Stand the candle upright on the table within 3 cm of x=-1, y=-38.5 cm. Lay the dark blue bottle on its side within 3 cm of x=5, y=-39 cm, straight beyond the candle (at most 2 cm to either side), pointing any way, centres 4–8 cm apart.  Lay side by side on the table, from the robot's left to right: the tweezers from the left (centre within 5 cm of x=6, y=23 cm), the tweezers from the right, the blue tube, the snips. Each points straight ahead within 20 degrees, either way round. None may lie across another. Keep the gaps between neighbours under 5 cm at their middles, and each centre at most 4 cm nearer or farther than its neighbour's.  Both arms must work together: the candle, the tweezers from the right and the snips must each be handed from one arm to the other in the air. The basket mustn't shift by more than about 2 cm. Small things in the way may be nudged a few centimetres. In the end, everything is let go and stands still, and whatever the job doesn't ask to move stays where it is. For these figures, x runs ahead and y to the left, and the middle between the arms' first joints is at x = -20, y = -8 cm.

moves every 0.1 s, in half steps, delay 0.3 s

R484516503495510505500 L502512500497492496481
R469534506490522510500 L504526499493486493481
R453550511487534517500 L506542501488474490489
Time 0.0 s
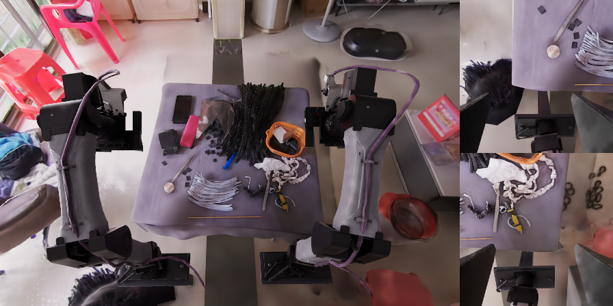C560 R563648344501588547600500499087 L425647342500588547600499501087

R450556515485544519500 L509552502487466486500
R448556516483550519500 L511558502485458485500
R448556516483554519500 L514560501483456483500
R448556518483556519500 L515560503483454483500
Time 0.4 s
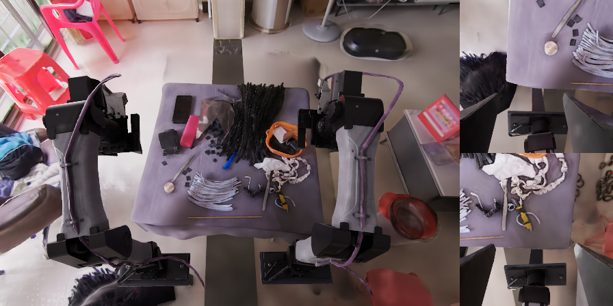C560 R558654344499591541600505492087 L425653341500591542600496509069

R448554516483558519500 L515562503483454483500
R448554518483556519469 L515562503481454483500
R448554518483556519469 L515562503481454483500
R446554518483556519482 L515562505483452483500
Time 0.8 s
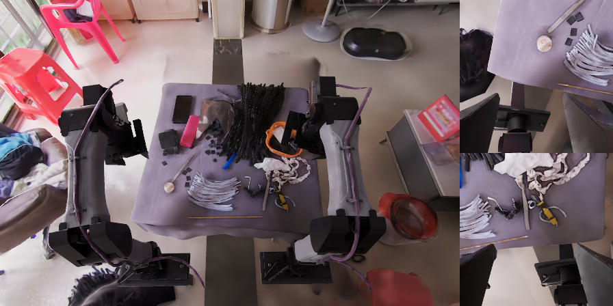C560 R549664346498595531595512470087 L427663341500595532595490530068

R444554517483556519500 L515562505483452483500
R440554515482554522500 L515560503482452481500
R438552516482554524500 L515562505480452481500
R438554516482554524500 L517562505480452481500
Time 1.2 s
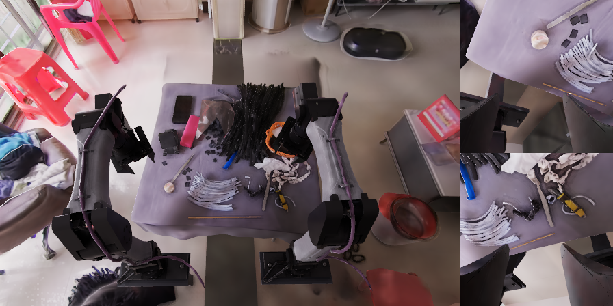C560 R541673347496597522583516447057 L429674340502598521585487551068

R436554516482554524500 L515564505482452481500
R434554515480552524500 L515562503482452479500
R434554515478552524500 L517562503482452479500
R434554515478552524500 L519562505480450479500
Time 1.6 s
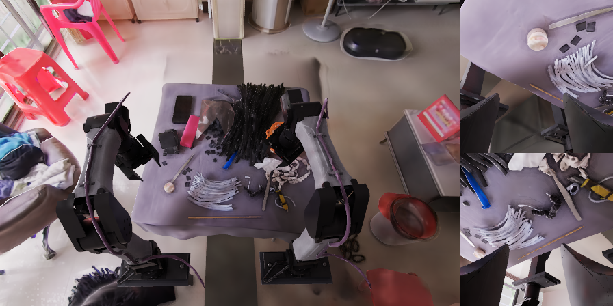C560 R532682349491599515566517427057 L431685340505599510571489570068

R432556515478552524500 L519564505480450479500
R431556513478552524500 L519562505482452479500
R435554510478550522500 L519554505482456481500
R452538507481540518500 L515534503487466484500
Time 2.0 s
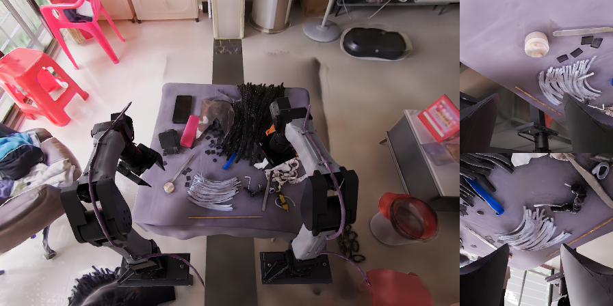C560 R523692352484598508546515413057 L433696340512599501552493585068

R461532507483536515500 L513526506492472487500
R465530509486532515500 L509522506494476489500
R465532507486528513500 L509520504494478489500
R470530504486524511500 L507518503494482489500
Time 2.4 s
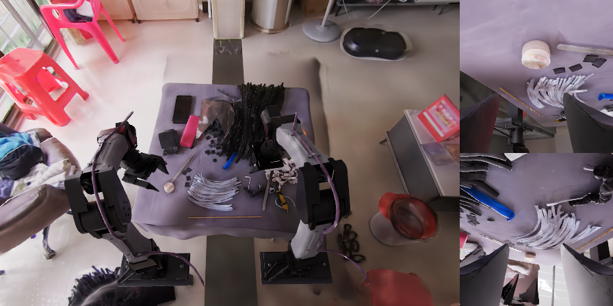C560 R515700353476597504526510404057 L435705340519598495535498594068

R474524505490522510500 L505510505497486493500
R478520504492518510500 L505506505497492494500
R480518504491516508500 L503502506499494496500
R482518503491514508500 L503502504499496496500
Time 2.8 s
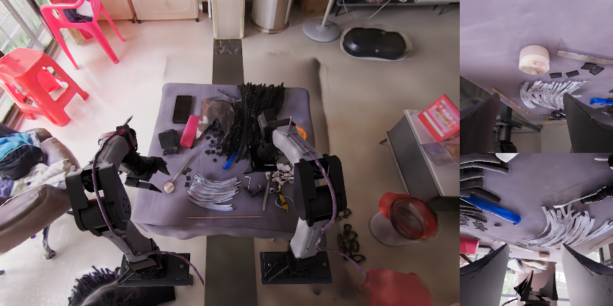C560 R511705355471596502514506401057 L436708340523597494527500596068

R482518503491514508500 L503500504
R482518501491514506500 L503500504
R484512501493510505500 L501500504
R488508500494508503500
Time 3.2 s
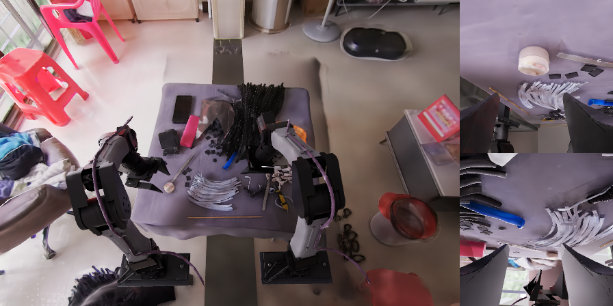C560 R510707356468595502507504400057 L436708340524597493525500597068

R490506500496506503500
R492504500
R492504500
R492504500
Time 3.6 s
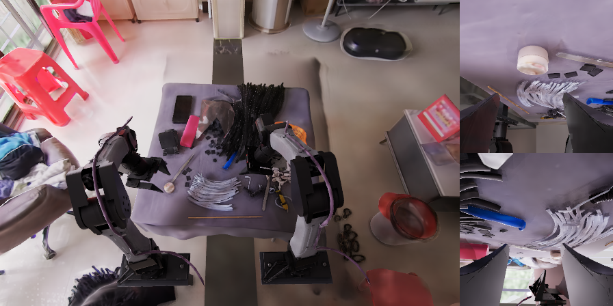C560 R508709356467594501503502400057 L436708340525596493524501597068

R494504499
R496504499
hold
hold
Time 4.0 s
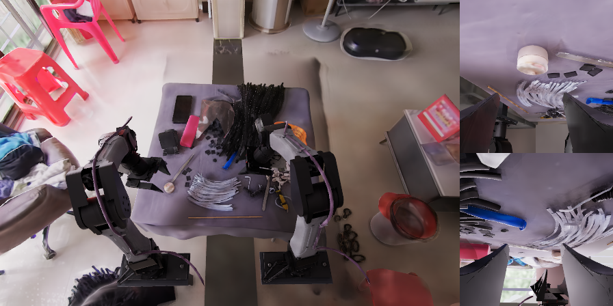C560 R508709356466594501502502400057 L436708340526596493524500597068

hold
hold
L496516503
L494530503
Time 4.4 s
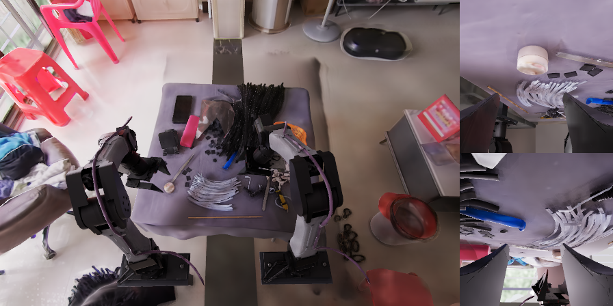C560 R507709356466594500501501400057 L436708340526596493524500597068

L496530499
L501532486
L503532483
L503532483
L503524483
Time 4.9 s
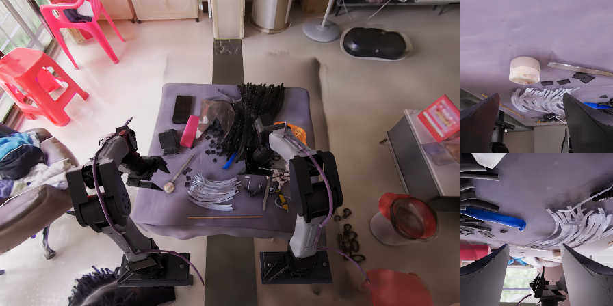C560 R507709356466594500501501400057 L435711342525597496523498597068

L503522483
L503522483
L503524483
L505524483
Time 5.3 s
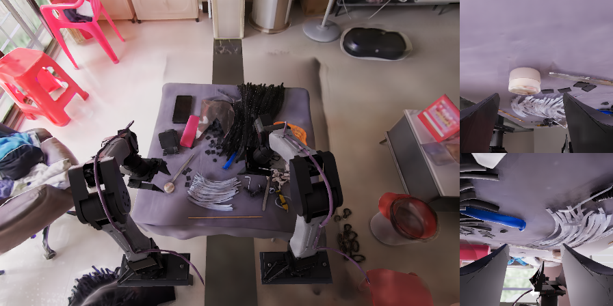C560 R507709356466594500501501400057 L435715342525597496523498597068

L505522483
L505516481
L505512483
L503510483
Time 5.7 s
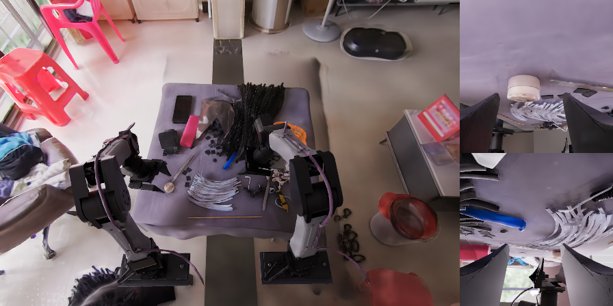C560 R507709356466594500501501400057 L435717343525597496523498597068

L503510485
L503510485
L503510485
L504506487
L502504491
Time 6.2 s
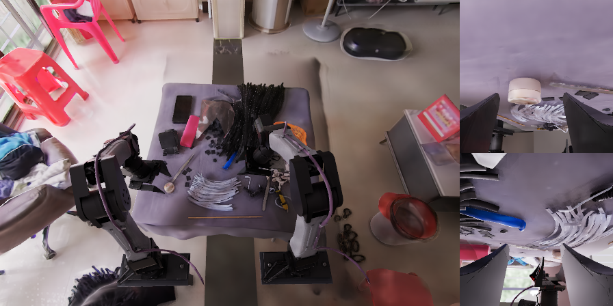C560 R507709356466594500501501400057 L435718342525597496523499597068

L501502496500502500460
L500500498500500500460
L500500500500500500473
L500498500500500500488
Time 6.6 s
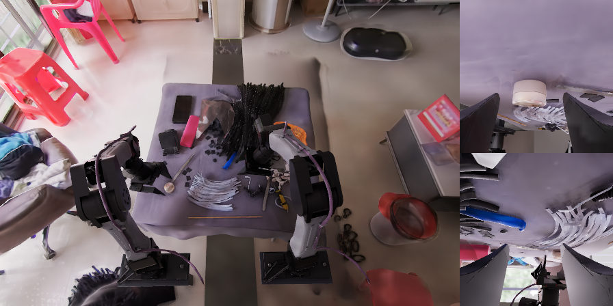C560 R507709356466594500501501400057 L435719341526596494523500597060

L500498500500500500488
L500498500500500500488
hold
hold
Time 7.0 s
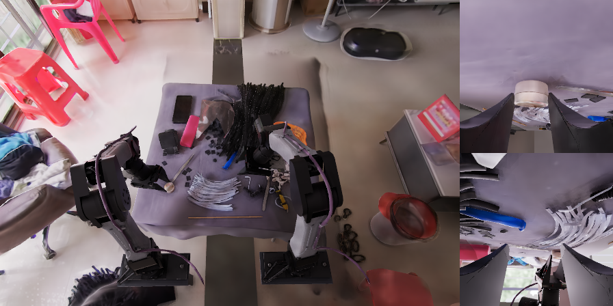C560 R507709356466594500501501400057 L435719340526596494523500597036

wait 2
L500480502
L498462502
L521432516504498501490
L540406539511494504490
L565416551515490503490
L579440552515486503490
L588464545508482500490
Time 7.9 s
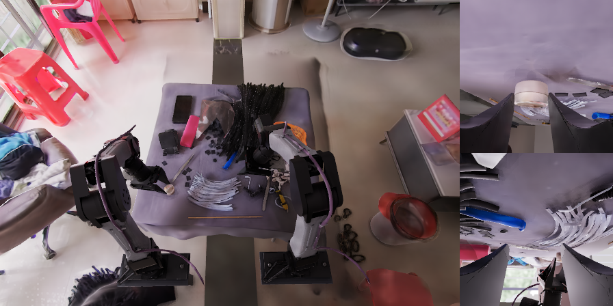C560 R507709356466594500501501400057 L437715338527596488523506597036

L564470537508482499490
L565470541510480498490
L573470543510480498490
L588470547510480498490
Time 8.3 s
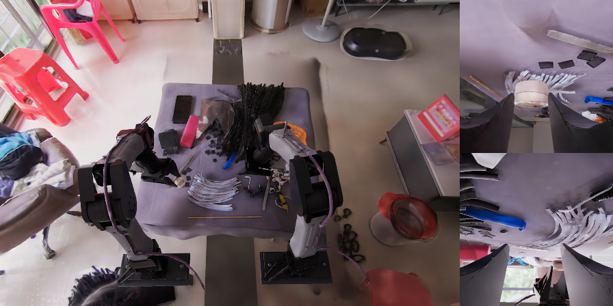C560 R507709356466594500501501400057 L449709342525596490522505597036

L569470540509482496490
L568474538507482497490
L576476539506482497490
L592478544506482497490
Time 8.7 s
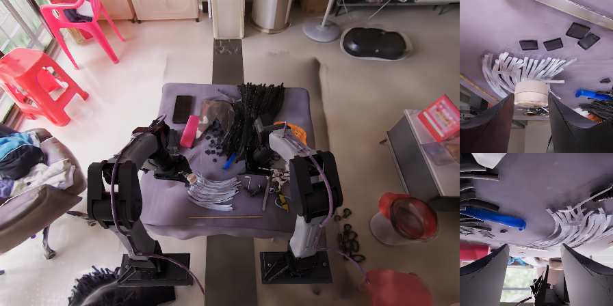C560 R507709356466594500501501400057 L460709345525597493517503599036

L570484536504482497490
L565490533502482498490
L567488532502482498490
L571488533504484497490
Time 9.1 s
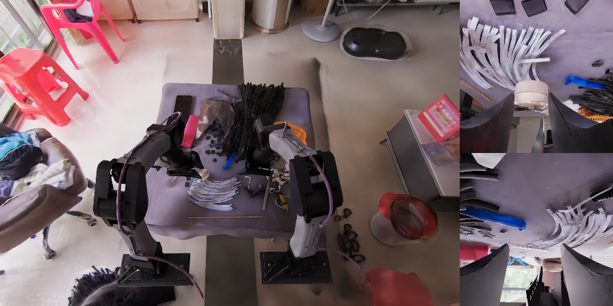C560 R507709356466594500501501400057 L471707349525597496512501599036

L562488529502486498490
L541488525502488498490
L535490524504488497490
L535490522504490497490
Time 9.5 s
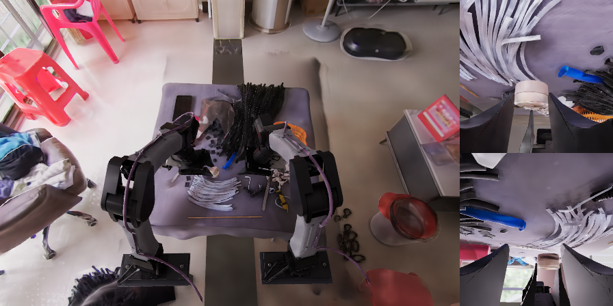C560 R507709356466594500501501400057 L480707351525597496507502600036

L539490521504492497490
L536490520504492499490
L532490520504494499490
L530488521506494499490
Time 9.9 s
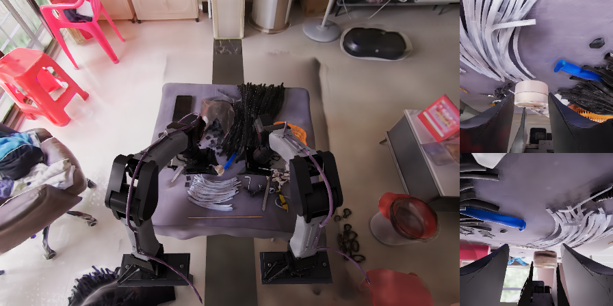C560 R507709356466594500501501400057 L484708352526597497503503600036

L530490521506494499490
L528490519504494499490
L524490520504494499490
L518490519504496499490
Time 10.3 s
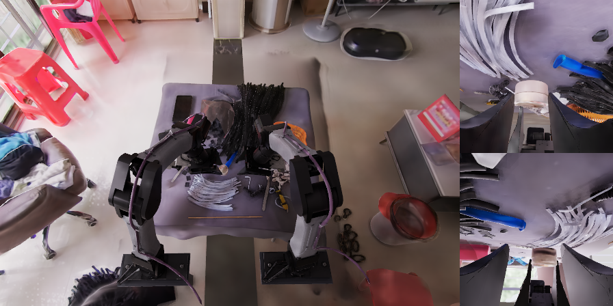C560 R507709356466594500501501400057 L488708353526597497501503600036

L513490516504496499490
L513488516
L513490516
L513490514
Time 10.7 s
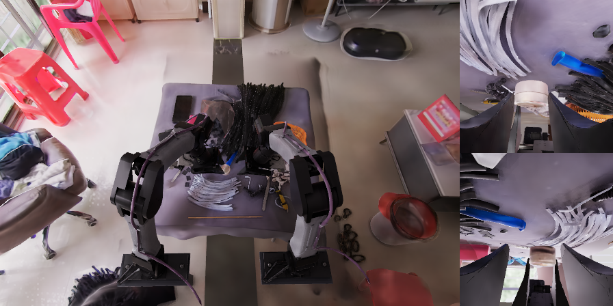C560 R507709356466594500501501400057 L489708353526597497500503600036

L510492510
L505496507
L503498506
hold
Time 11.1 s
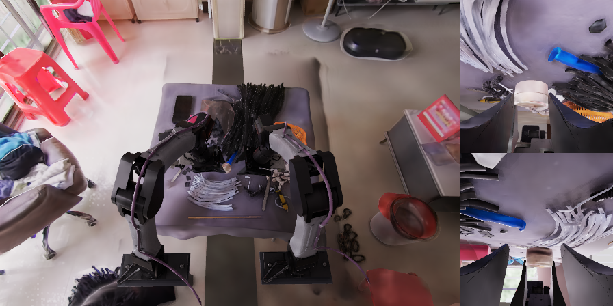C560 R507709356466594500501501400057 L490707354526596498499502600036

hold
hold
R487500498
R475500497
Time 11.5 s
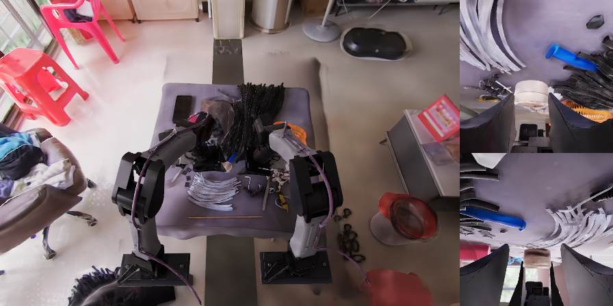C560 R507709356466594500501501400057 L491707355526596499498502600036

R469500496
R478500500
R482500503
R485498505
R481496506
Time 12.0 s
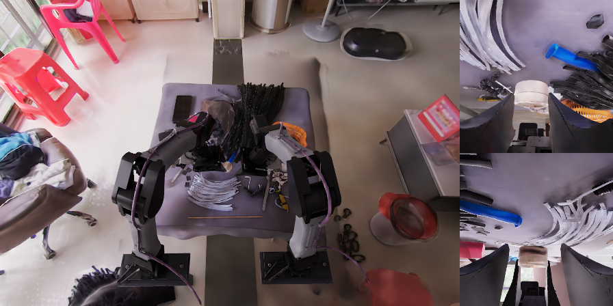C560 R503709355466594500504501400057 L491706355527596499498501600036

R481496508
R481496510
R482494512
R488492512
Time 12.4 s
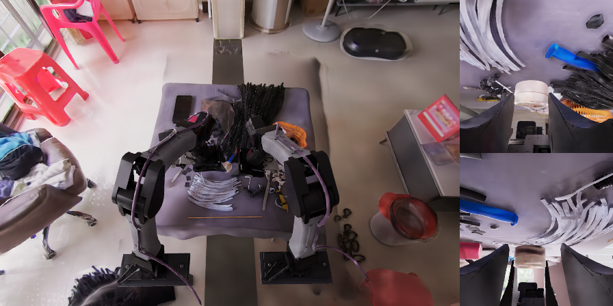C560 R501710354466594499503500400057 L491707355527596499498501600036

R493490516
R495488517504504501500
R497488517504504501500
R497488517
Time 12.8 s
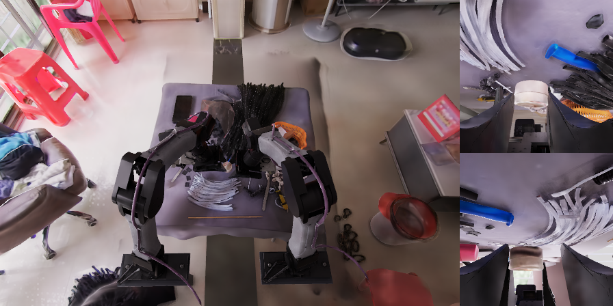C560 R499711353466594498503499400057 L491706355527596499498501600036

R497488517
R497490515
R498494509
R501498504502502500467
